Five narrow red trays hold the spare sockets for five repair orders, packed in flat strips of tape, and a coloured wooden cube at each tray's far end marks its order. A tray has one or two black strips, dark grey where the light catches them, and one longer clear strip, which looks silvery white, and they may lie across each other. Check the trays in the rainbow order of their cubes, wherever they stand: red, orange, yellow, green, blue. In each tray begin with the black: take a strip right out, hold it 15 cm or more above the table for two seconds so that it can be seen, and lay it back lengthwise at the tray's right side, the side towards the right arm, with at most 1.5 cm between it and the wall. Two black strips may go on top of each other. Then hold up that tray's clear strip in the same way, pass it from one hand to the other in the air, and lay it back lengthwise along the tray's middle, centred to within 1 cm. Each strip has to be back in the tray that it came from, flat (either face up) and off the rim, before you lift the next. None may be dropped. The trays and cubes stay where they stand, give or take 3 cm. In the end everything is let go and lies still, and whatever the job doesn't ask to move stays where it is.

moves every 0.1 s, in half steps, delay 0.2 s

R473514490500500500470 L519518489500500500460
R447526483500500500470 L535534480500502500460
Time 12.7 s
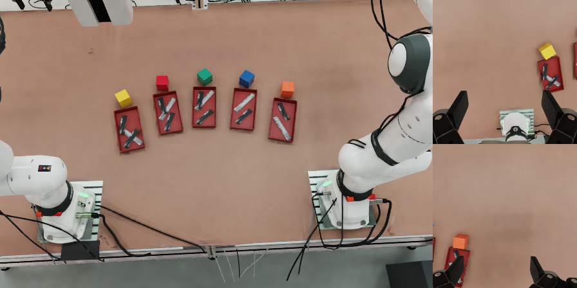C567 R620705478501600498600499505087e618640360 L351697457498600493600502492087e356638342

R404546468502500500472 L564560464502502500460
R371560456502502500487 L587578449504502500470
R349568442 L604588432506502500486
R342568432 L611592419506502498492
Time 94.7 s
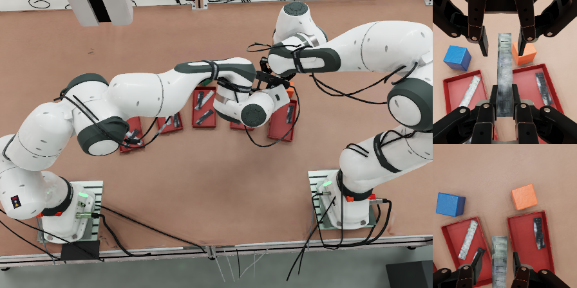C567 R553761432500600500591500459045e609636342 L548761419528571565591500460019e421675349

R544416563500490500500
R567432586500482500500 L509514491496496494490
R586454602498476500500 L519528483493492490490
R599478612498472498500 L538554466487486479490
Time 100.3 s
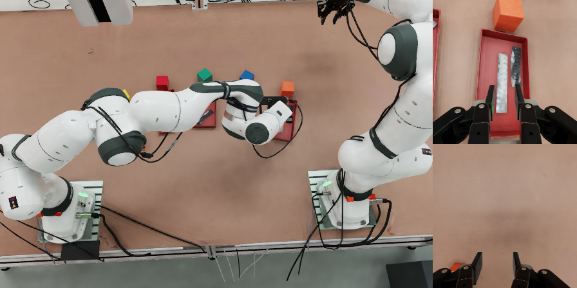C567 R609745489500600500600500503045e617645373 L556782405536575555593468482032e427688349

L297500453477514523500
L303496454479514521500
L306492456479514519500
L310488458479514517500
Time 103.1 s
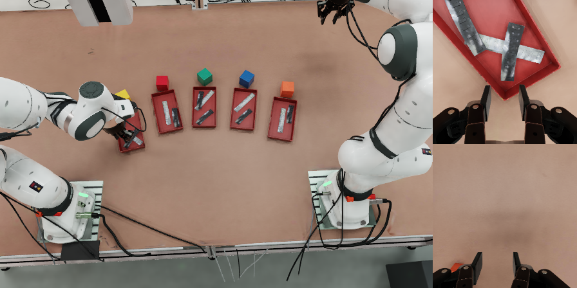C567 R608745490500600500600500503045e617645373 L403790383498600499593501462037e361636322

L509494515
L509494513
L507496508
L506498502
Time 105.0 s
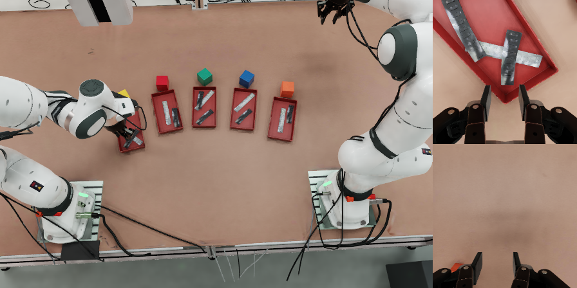C567 R608745490500600500600500503045e617645373 L404789385499600500592501460037e362636323

L502516498
L502530498500498500500
L504546498500496500500
L506554500
L506546502
L506540502
L506532506
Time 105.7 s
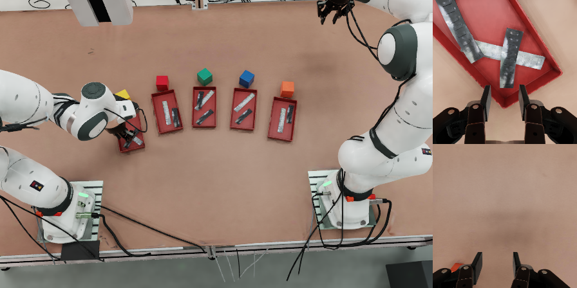C567 R608745490500600500600500503045e617645373 L404795384499600499592500461037e365636329

L504520506
L504512506
L504506504
L504502504
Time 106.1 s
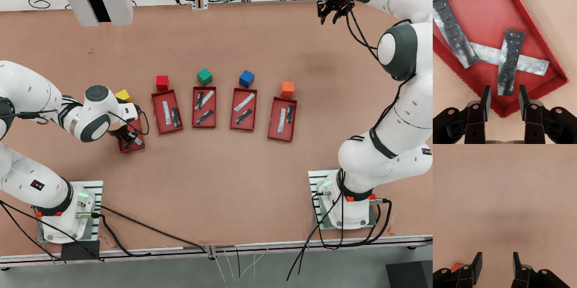C567 R608745490500600500600500503045e617645374 L404799385499600497592500462037e368637335

L502500504
L502500504
L500506502
L498512500
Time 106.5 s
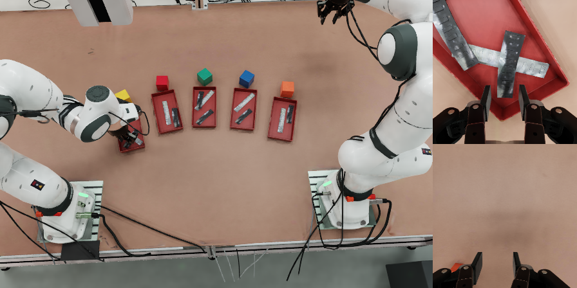C567 R608745490500600500600500503045e617645374 L404799385499600498592500462037e368637336

L496518496
L496522494
L496524494
L496524496
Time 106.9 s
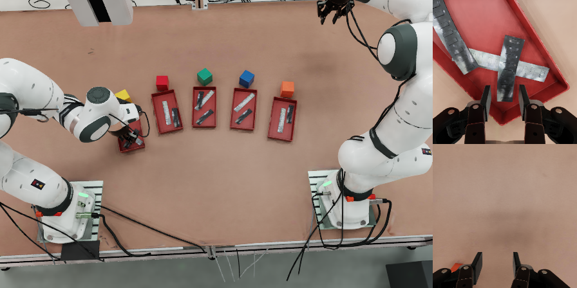C567 R608745490500600500600500503045e617645374 L405800386499600500592501462037e369638338

L496518498
L496510500
L496504504
L496500506
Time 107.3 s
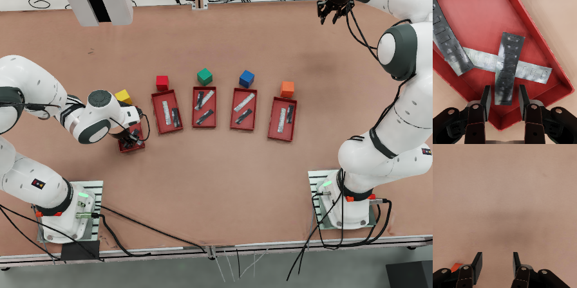C567 R608745490500600500600500503045e617645374 L405803385499600500592501462037e370639342

L496500506
L496500506
L498500504
hold
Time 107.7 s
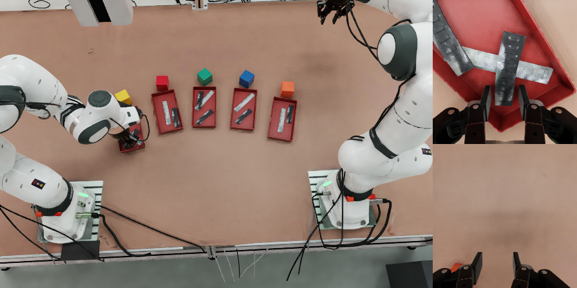C567 R608745490500600500600500503045e617645374 L404804385499600500592501462037e370639342

hold
hold
hold
L502500498500498500463
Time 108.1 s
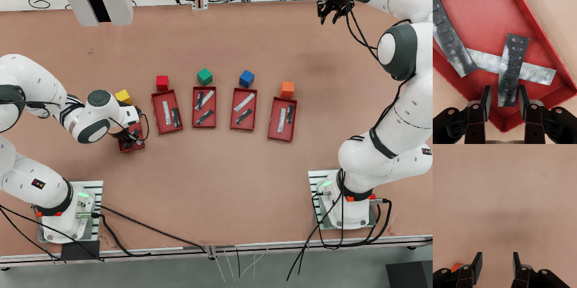C567 R608745490500600500600500503045e617645374 L404804385499600500592501462037e370639343

L502500498500498500463
L502500498500500500466
L498502496498500500478
L498502496498500500478
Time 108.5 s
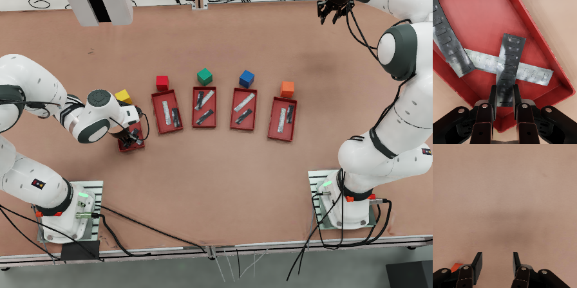C567 R608745490500600500600500503045e617645374 L404803386499600500593501462022e370639343

L498502496498500500478
L498502496
L498502496
L498502496
L498502496
L498502496
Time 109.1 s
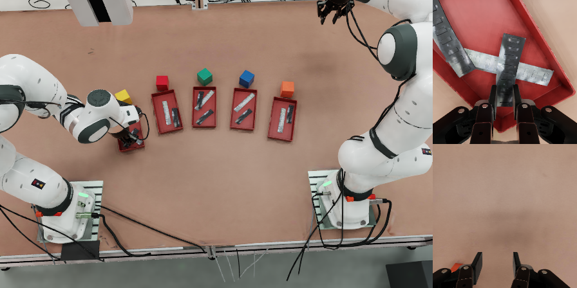C567 R608745490500600500600500503045e617645374 L404803386499600500593501463022e370639343

L498502496
L498502496
L498502496
L498484496
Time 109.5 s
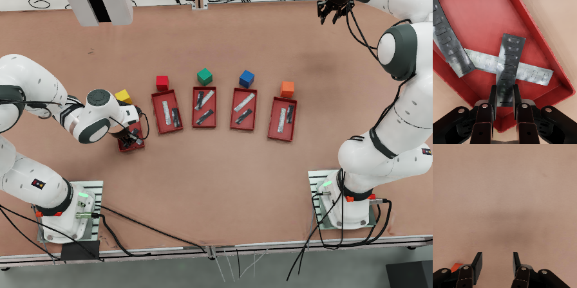C567 R608745490500600500600500503045e617645374 L404803386500600500593500463022e370639343

L500466496
L499436510500490498490
L498408526502482494490
L499382554507470486490
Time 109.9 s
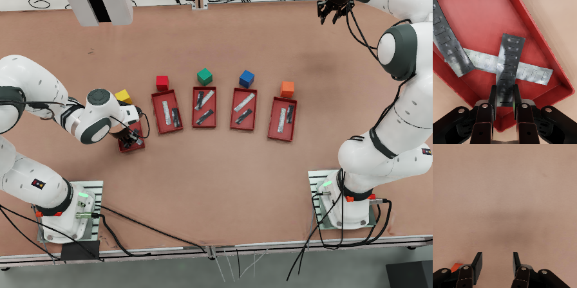C567 R608745490500600500600500503045e617645374 L405803385500600498593499463021e370639341

L500368568509462483490
L499364572509456481490
L502368570507454478490
L502372570505452478490
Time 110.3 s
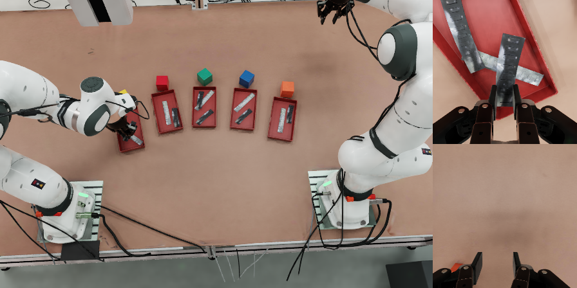C567 R608745490500600500600500503045e617645374 L405793390505600497597494478021e366637331

L502376570505450478490
L500378570503448478490
L497378572503448478490
L494386566503450480490
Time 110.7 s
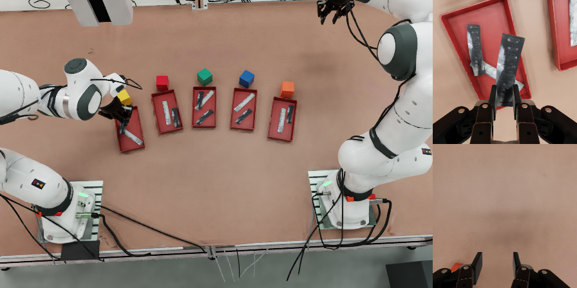C567 R608745490500600500600500503045e617645374 L407778400516599500599484500021e359636321

L492392560503454482490
L492418540503468488490
L491440523502480492490
L489458511504488496490
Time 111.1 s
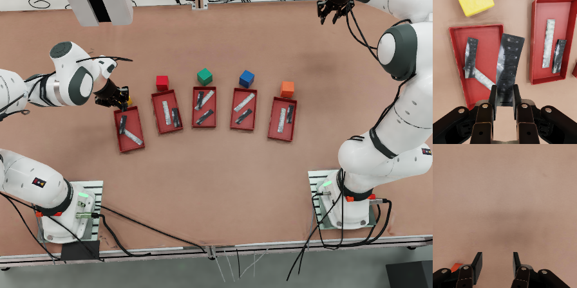C567 R608745490500600500600500503045e617645374 L408766409524597504595475521021e356636316

L488466507504490498490
L488468507504492498490
L488468507504492498490
L488470505504494498490
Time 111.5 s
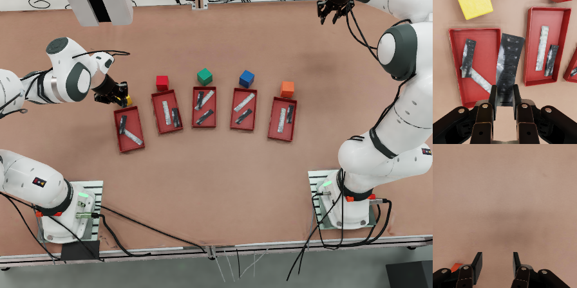C567 R608745490500600500600500503045e617645374 L408764410526596505593474525021e356636314

L490474503
L492484499
L494496498
L494506496
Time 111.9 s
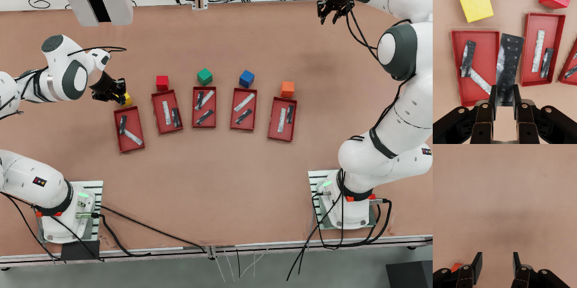C567 R608745490500600500600500503045e617645374 L407759411527596507592472528021e355636311

L494510498
L496510500
L498506502
L500504504
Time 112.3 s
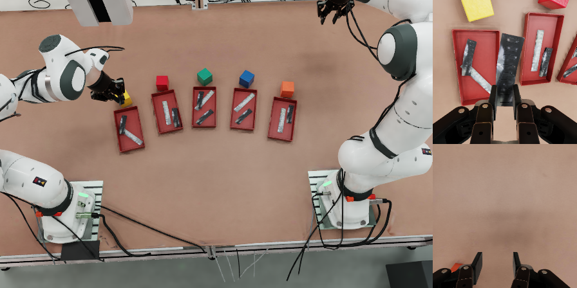C567 R608745490500600500600500503045e617645374 L407759411527596507592472528021e354637309

L500504504
L500504504
L502502504
L502502504
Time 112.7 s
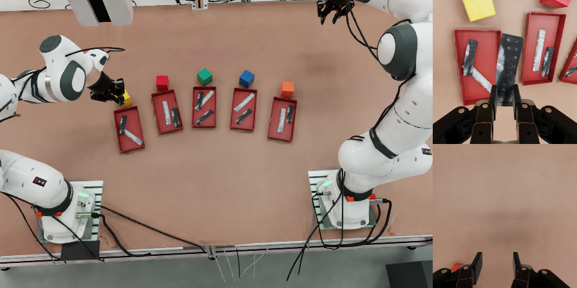C567 R608745490500600500600500503045e617645374 L406760410527596507592472527021e354637309

L502502504
L502504504
L502504502
L502504502
L502504502
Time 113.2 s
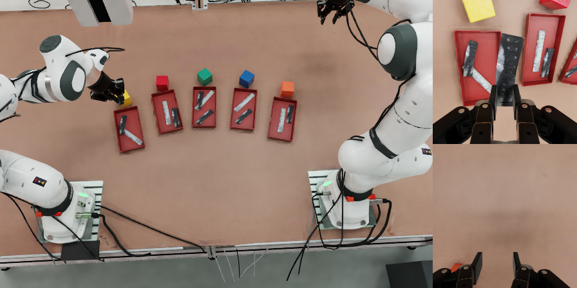C567 R608745490500600500600500503045e617645374 L406760411526596508592472527021e354637309

L502504502
L502504502
L502504502
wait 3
L504496500
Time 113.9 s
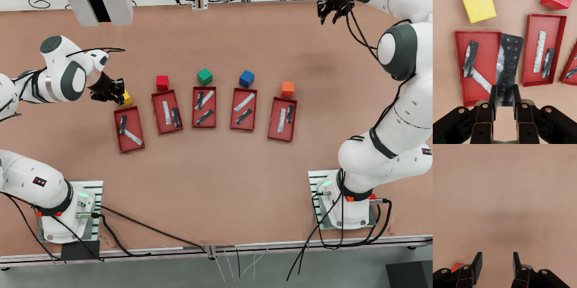C567 R608745490500600500600500503045e617645374 L406760411526596508592473528021e354636310

L504496500
L504496500
L504496500
L504496500
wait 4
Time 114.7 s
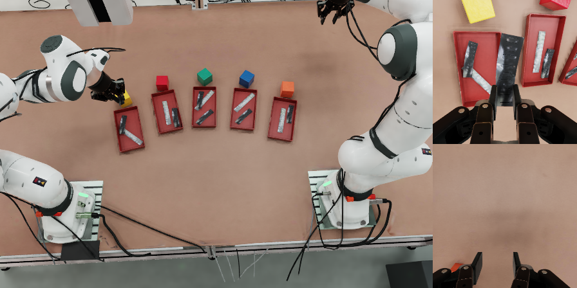C567 R608745490500600500600500503045e617645374 L406760411526596508592473527021e354636311

hold
L500526494
L503550490
L503580486
L505600482
L505610480
L503612480
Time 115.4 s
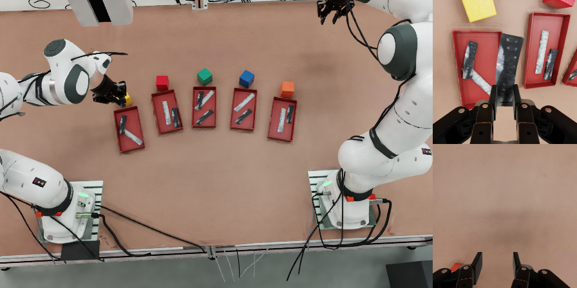C567 R608745490500600500600500503045e617645374 L407765410526596508592473527021e356636314

L501610482
L499608484
L495584488
L496576494
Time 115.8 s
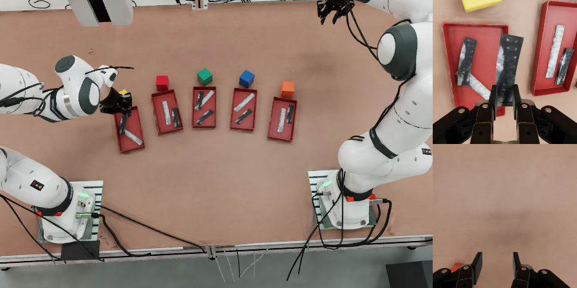C567 R608745490500600500600500503045e617645374 L409780407527596507592472528021e361636327

L500564502
L502558506
L500554506
L498544504
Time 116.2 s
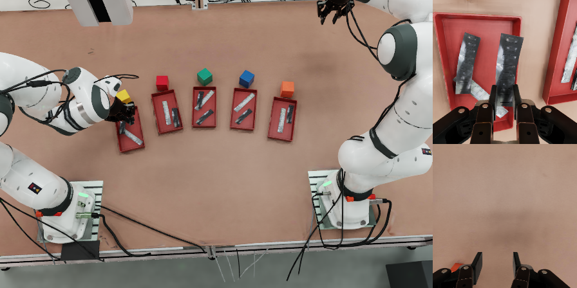C567 R608745490500600500600500503045e617645374 L409791405527596506592472528021e368638337

L500536504
L502530502
L502526502
L502524500
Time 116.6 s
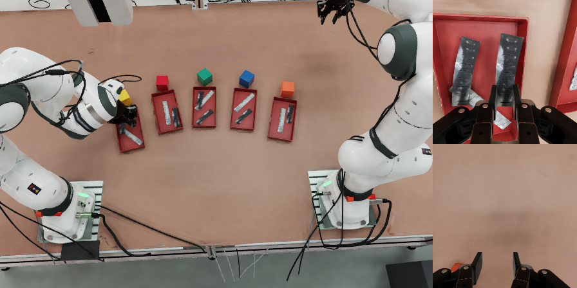C567 R608745490500600500600500503045e617645374 L409797406527596506592472528021e373640344

L500522500
L498516500
L498512500
L496508500
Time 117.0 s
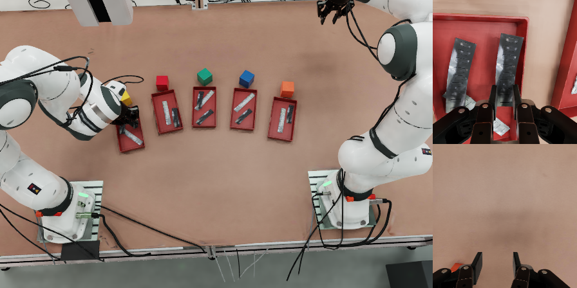C567 R608745490500600500600500503045e617645374 L411800406527596506592472528021e375642347

L494506498
L492510498
L492512496
L494512496
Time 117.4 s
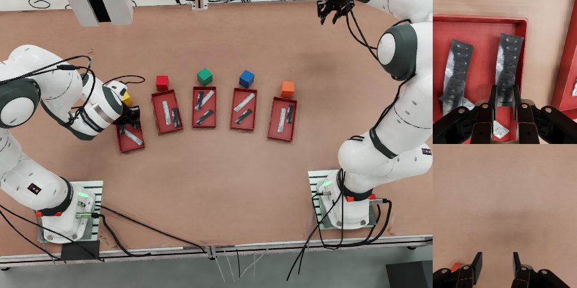C567 R608745490500600500600500503045e617645374 L411800407527596506592472528021e376642348

L494510500
L494506500
L494504502
L494504500
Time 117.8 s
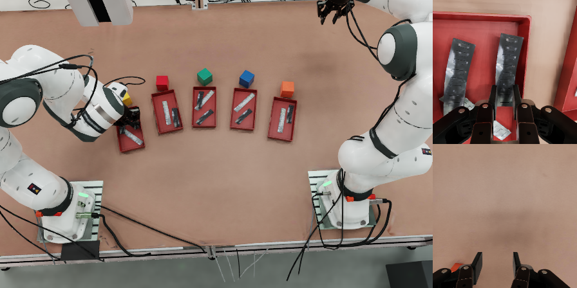C567 R608745490500600500600500503045e617645374 L411801406527596507592472527021e377643349

L494504500
L494504500
L496502500
L496502502
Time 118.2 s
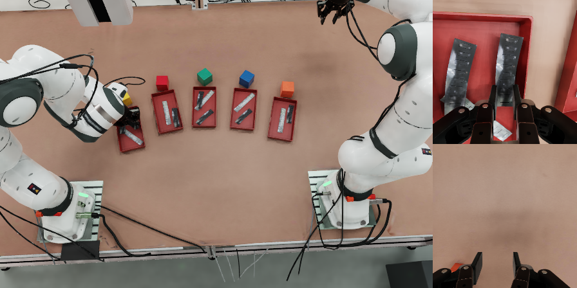C567 R608745490500600500600500503045e617645374 L411802406526596507592473527021e377643349

hold
hold
hold
hold
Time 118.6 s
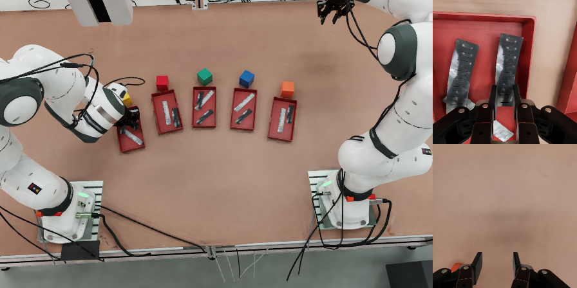C567 R608745490500600500600500503045e617645374 L410802406526596507592473527021e377643350

hold
hold
L500498498500500500514
L496498498500498500506
L496498498500498500506
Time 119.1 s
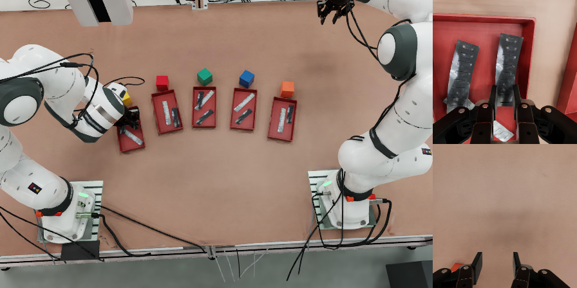C567 R608745490500600500600500503045e617645374 L410802406526596508592473527021e377643350

L496498498
L496478498
L494458498
L490432497499512508500
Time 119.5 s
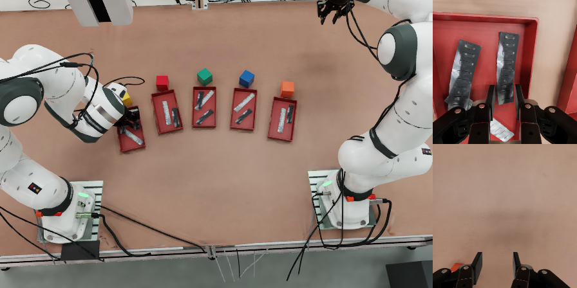C567 R608745490500600500600500503045e617645374 L410802406526596508592473528027e376643350

L484408493499522516500
L469400488497532522500e409454390
L457398483494538528500e407458388
L435424490494544534509e425468417
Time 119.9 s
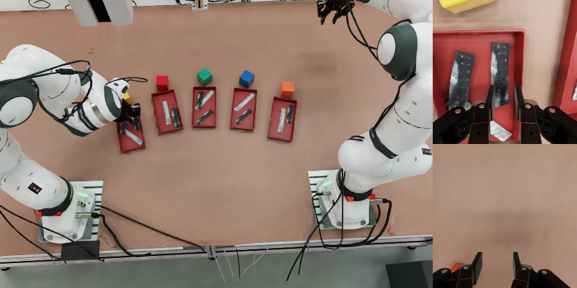C567 R608745490500600500600500503045e617645374 L411798410522597506595477523027e374641347

L414450503495546540509e445480450
L409476510496542538508
L421496513496532532500
L453502507497520520500
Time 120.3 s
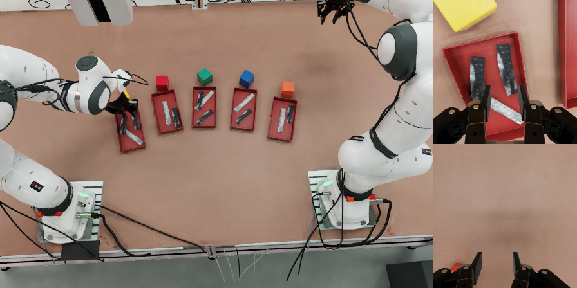C567 R608745490500600500600500503045e617645374 L403790411507600501600493499036e366638340

L474502500497510514500
L486502495497504510500
L488502495498502508500
L490502497500500506500
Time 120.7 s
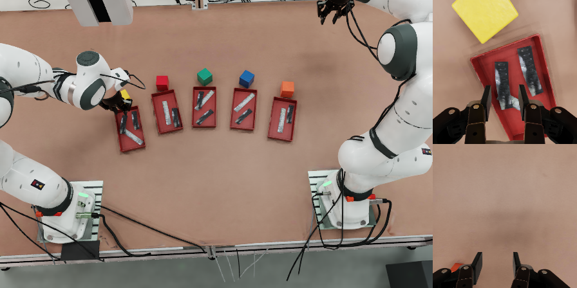C567 R608745490500600500600500503045e617645374 L398789413501600500600499490036e365638340

L490502497500500506500
L490500497500500506500
L494500498
hold
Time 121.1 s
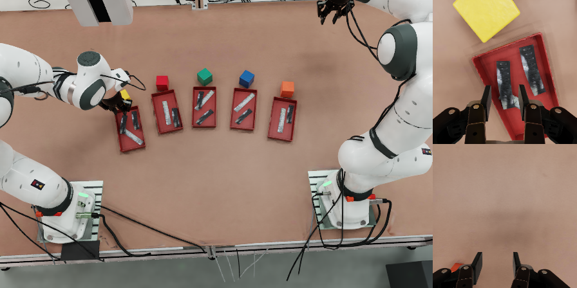C567 R608745490500600500600500503045e617645374 L397790412499600500599501490036e365638340

hold
hold
hold
hold
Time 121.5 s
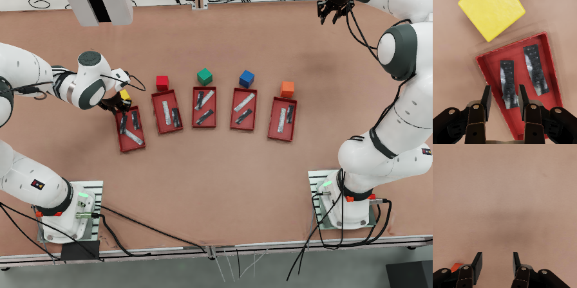C567 R608745490500600500600500503045e617645374 L397790412498600500599502490036e365638340

hold
hold
hold
hold
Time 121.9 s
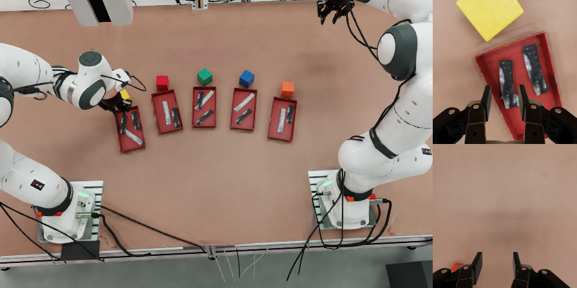C567 R608745490500600500600500503045e617645374 L397790412498600500599502490036e365638341

hold
L502516500
L504530500
L506548502
L508556504
L508552506
L508544506
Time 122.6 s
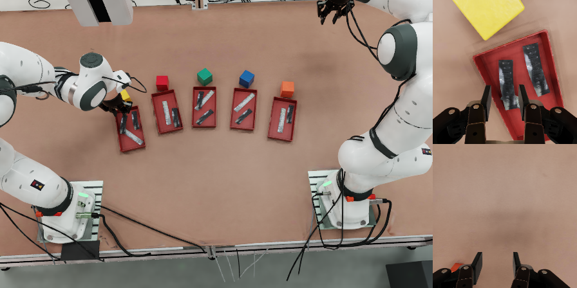C567 R608745490500600500600500503045e617645374 L397792412498600499599502490036e366639343

L507536508
L503524508
L499516508
L498508506
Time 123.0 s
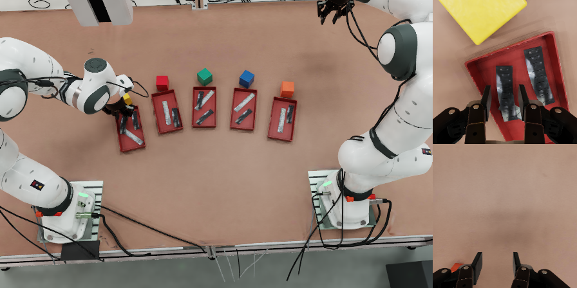C567 R608745490500600500600500503045e617645374 L398799412497600498599503490036e369641349

L498504506
L500502506
L500502506
L502508504
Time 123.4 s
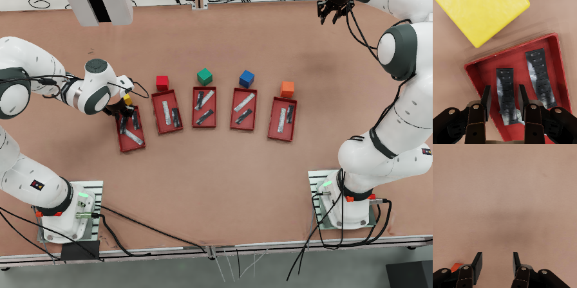C567 R608745490500600500600500503045e617645374 L397800412497600498599503490036e370641350

L500512504
L498518500
L498520498
L498522498
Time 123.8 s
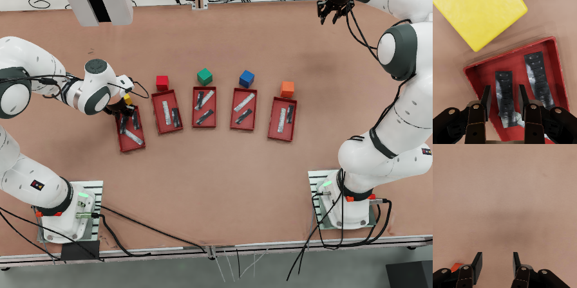C567 R608745490500600500600500503045e617645374 L398800413498600500599502490036e370642351

L498522498
L498516500
L498510500
L498504502
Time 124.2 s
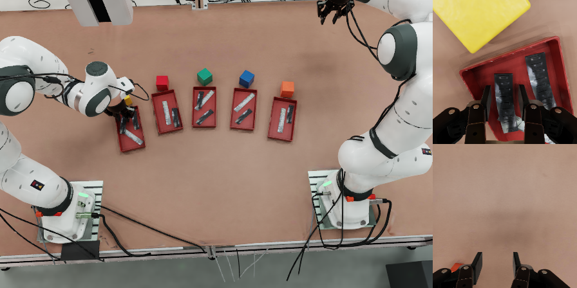C567 R608745490500600500600500503045e617645374 L397803412498600500599502490036e371643353

hold
hold
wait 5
L500502500500500500464
L500502500500500500464
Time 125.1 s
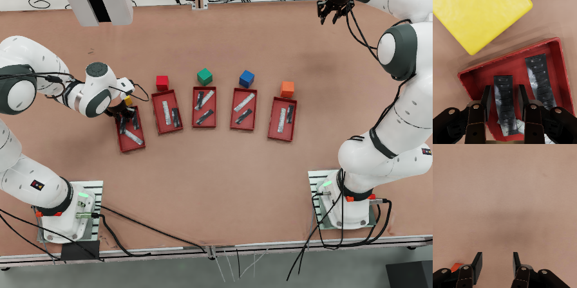C567 R608745490500600500600500503045e617645374 L397804412498600500599502490036e372643354

L498502500500500500466
L498502498498500500479
L498502498498500500479
L498502498498500500479
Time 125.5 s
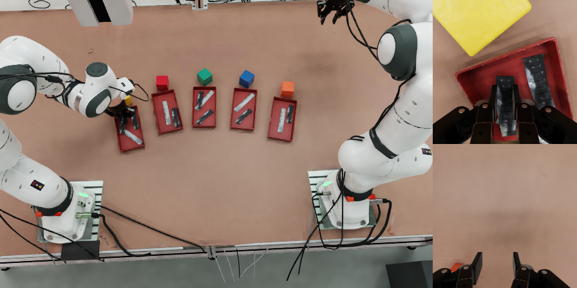C567 R608745490500600500600500503045e617645374 L398803413498600500599502490021e372643354

hold
hold
hold
hold
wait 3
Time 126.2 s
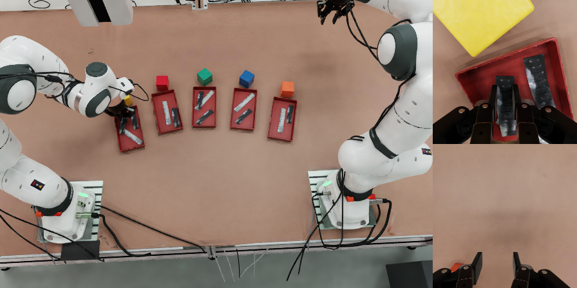C567 R608745490500600500600500503045e617645374 L397803413498600500599502490021e371643354

hold
L500484496
L500464496
L508422501501492492490
L516382507501484484490
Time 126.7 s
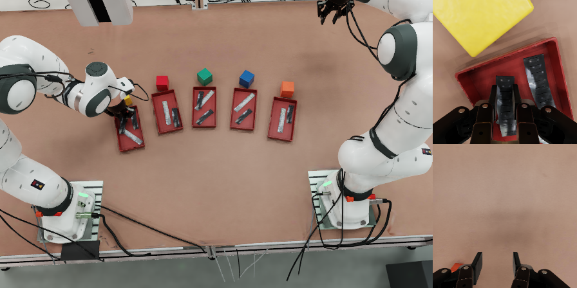C567 R608745490500600500600500503045e617645374 L397803413498600499599502489021e371643353

L525340514506474474490
L517358509507480478490
L520346505508476474490
L522344499508472470490
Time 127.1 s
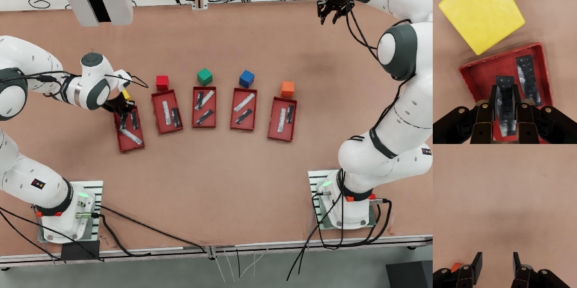C567 R608745490500600500600500503045e617645374 L400794415504600497600496498021e368640347

L526338500506468466490
L522348499508470468490
L516360499508474470490
L510400495505482480490
